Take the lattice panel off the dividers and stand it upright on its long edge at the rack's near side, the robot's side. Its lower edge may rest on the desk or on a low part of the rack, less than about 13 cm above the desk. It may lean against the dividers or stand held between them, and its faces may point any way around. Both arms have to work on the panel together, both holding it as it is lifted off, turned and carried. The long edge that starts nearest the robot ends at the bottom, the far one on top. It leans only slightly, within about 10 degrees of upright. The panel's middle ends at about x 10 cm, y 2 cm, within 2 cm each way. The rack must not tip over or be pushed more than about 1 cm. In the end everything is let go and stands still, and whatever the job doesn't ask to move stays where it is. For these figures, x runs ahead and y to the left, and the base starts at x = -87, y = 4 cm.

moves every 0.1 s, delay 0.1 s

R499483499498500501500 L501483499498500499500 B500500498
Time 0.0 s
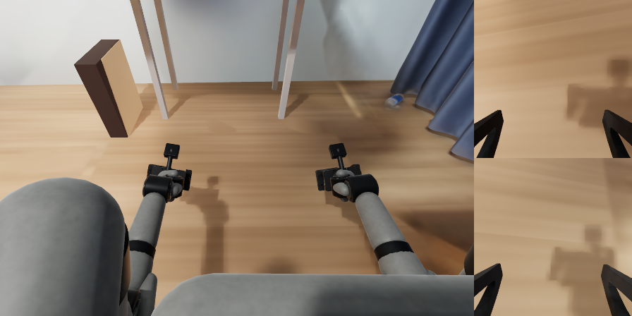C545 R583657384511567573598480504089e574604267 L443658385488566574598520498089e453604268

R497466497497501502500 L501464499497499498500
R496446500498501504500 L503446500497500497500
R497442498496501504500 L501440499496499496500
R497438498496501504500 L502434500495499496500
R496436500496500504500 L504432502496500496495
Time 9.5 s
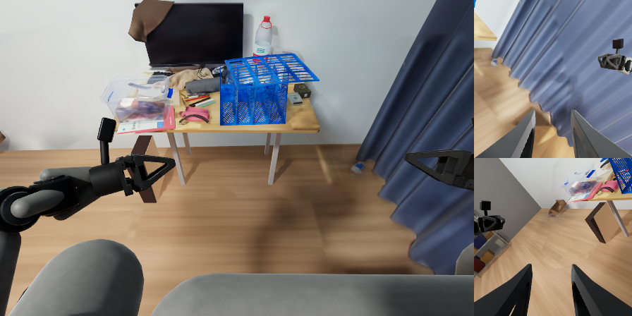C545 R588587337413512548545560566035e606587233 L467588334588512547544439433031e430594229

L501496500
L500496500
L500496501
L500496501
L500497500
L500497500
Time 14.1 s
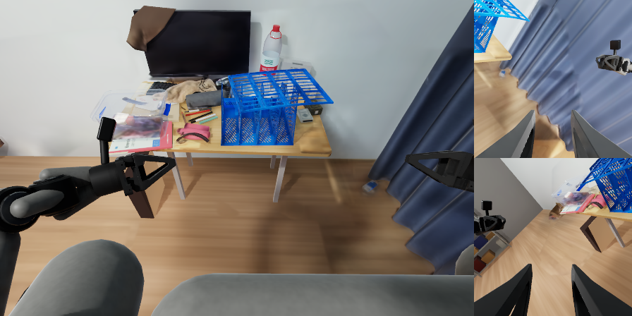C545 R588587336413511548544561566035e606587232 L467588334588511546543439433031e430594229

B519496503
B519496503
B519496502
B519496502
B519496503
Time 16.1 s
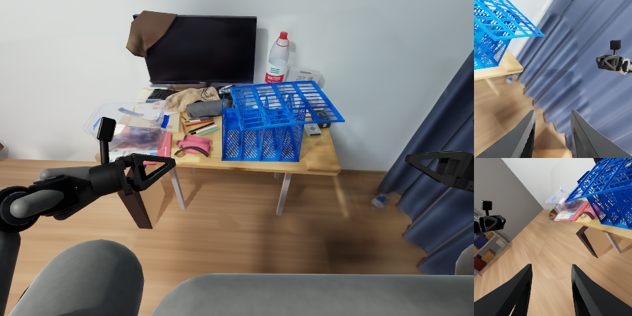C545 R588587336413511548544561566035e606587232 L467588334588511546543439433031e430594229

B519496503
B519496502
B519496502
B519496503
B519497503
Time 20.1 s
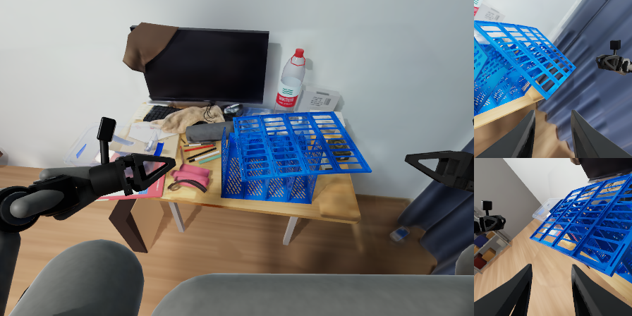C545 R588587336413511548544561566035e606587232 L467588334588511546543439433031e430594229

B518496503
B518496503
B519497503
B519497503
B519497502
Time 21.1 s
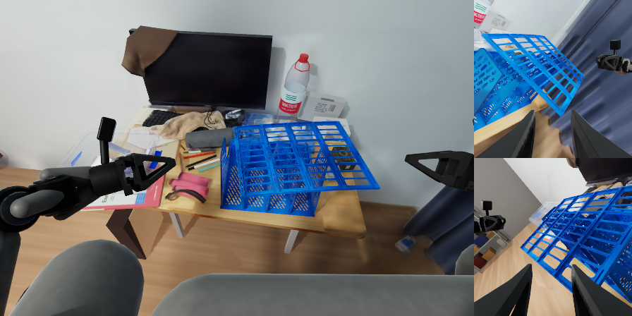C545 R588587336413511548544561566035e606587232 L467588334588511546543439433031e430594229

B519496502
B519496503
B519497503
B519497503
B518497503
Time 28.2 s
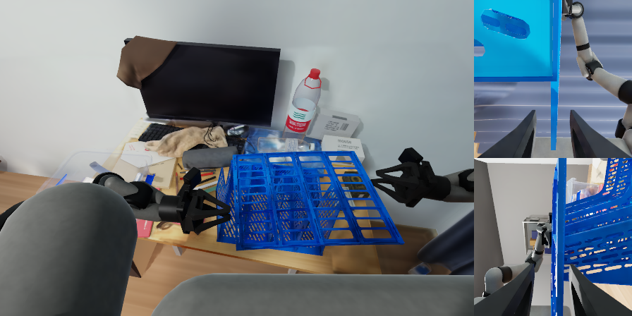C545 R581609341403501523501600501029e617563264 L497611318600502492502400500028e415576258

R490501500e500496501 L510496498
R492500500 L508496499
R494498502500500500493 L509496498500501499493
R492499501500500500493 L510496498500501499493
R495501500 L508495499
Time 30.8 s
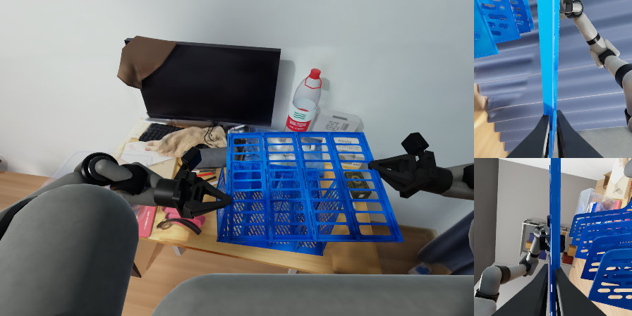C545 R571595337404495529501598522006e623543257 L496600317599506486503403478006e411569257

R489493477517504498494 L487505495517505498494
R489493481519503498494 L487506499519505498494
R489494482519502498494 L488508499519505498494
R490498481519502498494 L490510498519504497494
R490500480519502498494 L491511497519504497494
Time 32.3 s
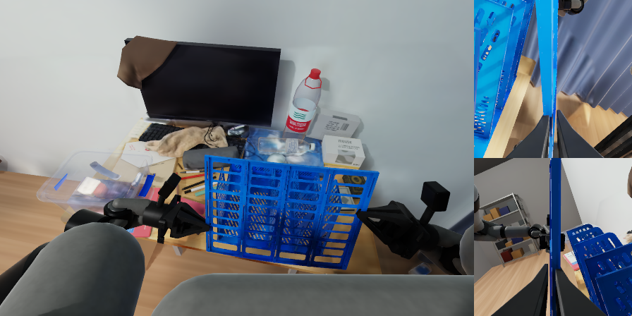C545 R560605313406475523514533593006e622549252 L484626316598515483489468406006e417582243

R500533495516501498494 L502530508516501497494
R500533500513501499494 L503530511513501497494
R500531502510500499494 L503526512511501498494e518514521
R500519502506500500494 L502514508506501498494e506502518
R500514505503500500494 L501510508503501499494
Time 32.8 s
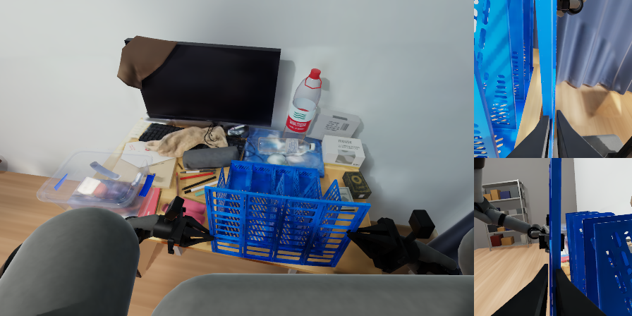C545 R560621311405474517515511598006e616572245 L485642319598515486487490401006e427593247

R501514506 L501511509
R501516506502500499494 L503513508
R501513505 L502509507502500499494e503498517
R501509505 L502506506e500494518
R500506504 L501504505
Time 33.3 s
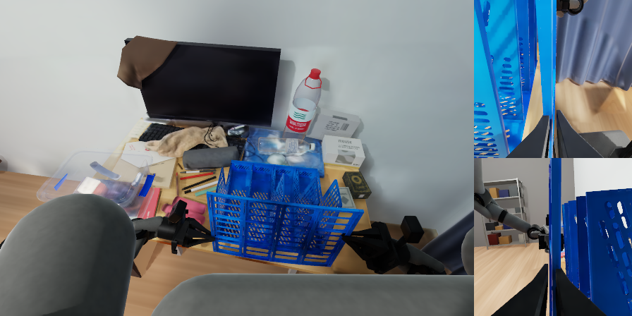C545 R560628313405473517515509598006e611581244 L485649322598515486487492401006e431595253

R500506504 L500503505
R501506504 L502504504
R501507503 L502504503e502496513
R500507503 L502504505e501494516
R500503503 L501500503
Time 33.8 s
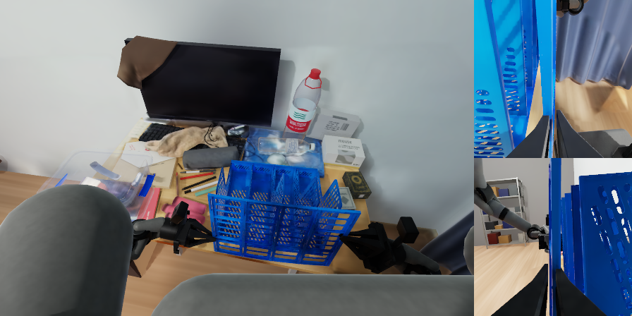C545 R560631315405473517515509598006e608585245 L486653323598515486487492401006e432595258

L500497502
L501497500
L501497500
L501497500
L501497500
L501498500
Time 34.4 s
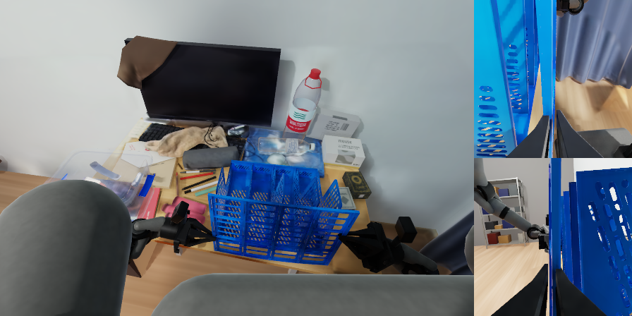C545 R560632315405473517515508599006e607586245 L485653324598515486487493401006e432594260

L501498500
L501498500
L501498500
R501503499501500500494 L502501502501500499494
R501506499 L502503504501501500494
R501507499501501501494 L502504505
R500506499 L501504505502502501494
R499506499 L501505503e505496515
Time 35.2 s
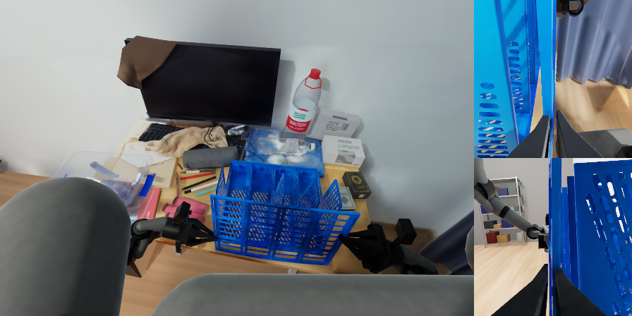C545 R561634316405473517516507598006e605588246 L486655325598514485486494401006e434595262

R499506499 L501506501e504494515
R498504499 L500502502
R498503499 L499503502
R499505499 L500506501
R499504499 L500505500
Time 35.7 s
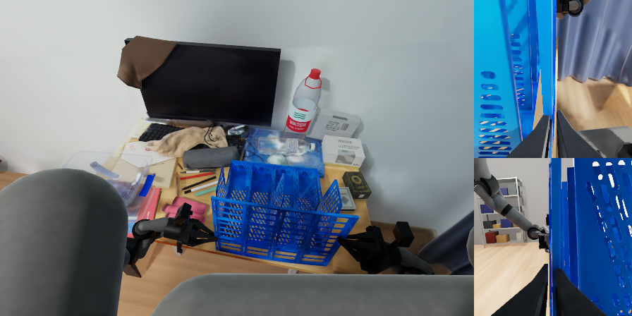C545 R561637316405472517516506599006e603591246 L486657326598514485486495401006e436594267

R500500500 L500500500500500500494
R500500500 L500500500
R500500499
R500499498
R501498498
R501499498
hold
R499500498
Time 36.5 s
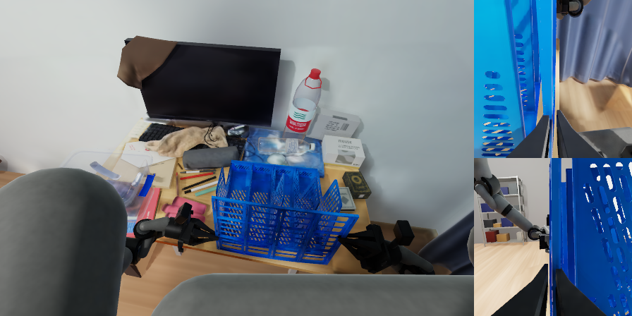C545 R562636316405473517516505599006e603591247 L487657326598514485486496401006e438595268

R499500498
hold
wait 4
R500499502 L499499501499500500494
R501499504498500500494 L500500502497500500494
R501499504498500500514 L500499502498500500514
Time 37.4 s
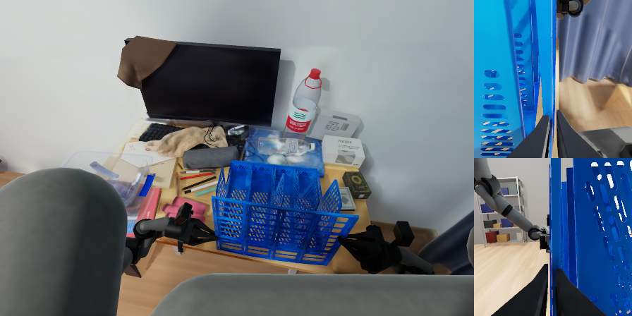C545 R562637316405472517516506599006e603591246 L487658326598514485485495401006e438595268

R501499502499500500509 L500499501499500500509
R500499501500500500507 L500499500500500500507
hold
hold
hold
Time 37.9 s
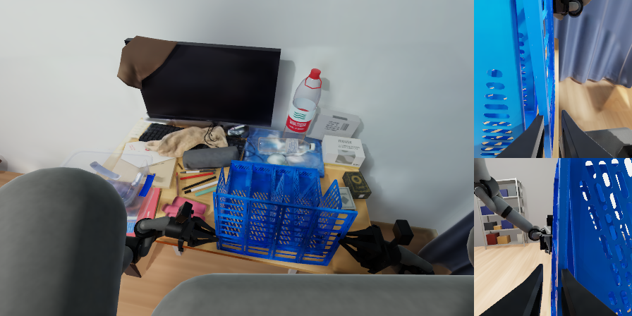C545 R562637317406472518516508598015e603591246 L487658327598514485485494401015e437595268

R506497500501504500500 L495498500500496500500
R510495499501508500500 L490496501500492500500
R515494497500513500504 L485494501499488500505e478487487
R516495495499515499500 L483497496497486500505e476485483
R517491493500514499510 L482492495499486501510
R517486492500513500509 L481485498500487500508
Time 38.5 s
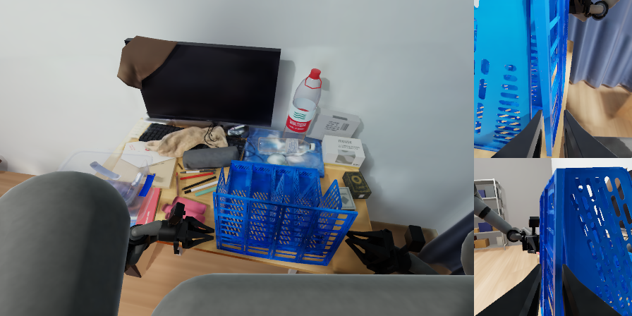C545 R566634316410472533533508594020e607587241 L482655328599514501502494400020e430590263

R514481485500511500514 L483481487499489500514
R510478478499510499510 L485480477498490500510
R504478468499508499514 L486480465498492501515
R500480462499507499510 L487481460499492501510
R499490474498504499506 L492490472498496500506
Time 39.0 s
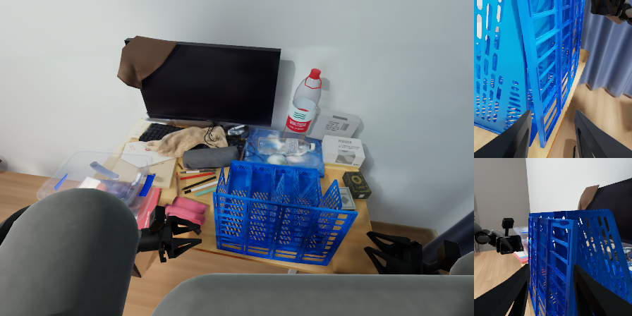C545 R571623307418471549550506587041e616574236 L476643321597513520521495402041e416578253

R500499489 L496499487
hold
hold
hold
hold
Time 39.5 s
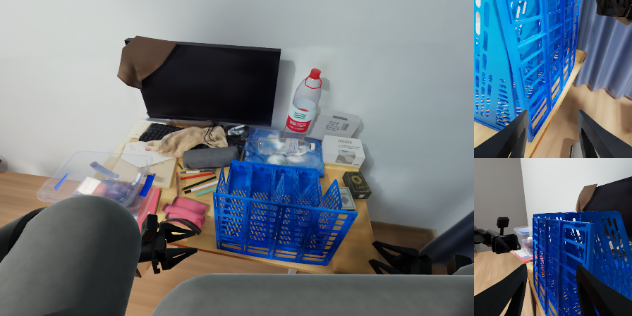C545 R570622302419473552552508585044e618569236 L474642316597514522523494403044e413572251

hold
hold
hold
hold
hold
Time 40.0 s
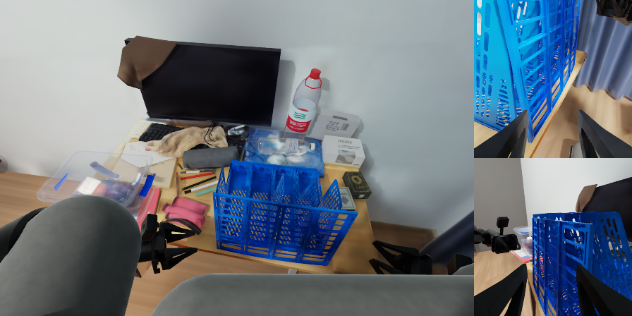C545 R570622302419473552552508585044e618569237 L474642316597514522523494403044e413572251

hold
hold
hold
hold
hold
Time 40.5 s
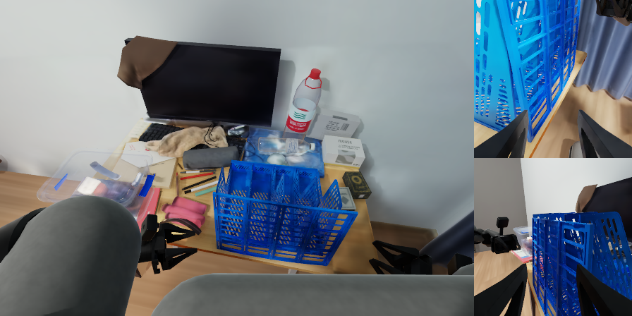C545 R570622302419473552552508585044e618569237 L474642316597514522523494403044e413572251

hold
hold
hold
hold
hold
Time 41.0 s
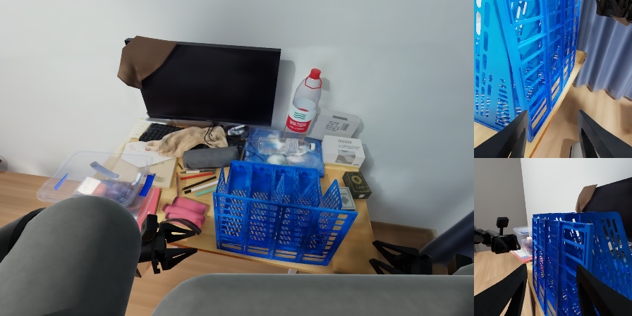C545 R570622302419473552552508585044e618569237 L474642316597514522523494403044e413572251

done
